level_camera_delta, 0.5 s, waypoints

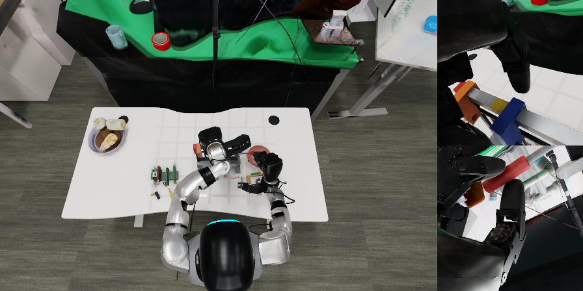R 140 895 378, -51 19 84, 5 -97 25, 12, tips -8 78 125, 2 99 124, -44 50 62. L -12 841 389, 17 99 1, 3 0 -100, 56, tips -17 -53 127, -18 -120 126, -52 -47 58. Camera 1077, -2 91 42, 100 2 0

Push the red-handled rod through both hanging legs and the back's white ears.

R500500500500500500488t500500500 L502516500501500499496t500500500i500501500
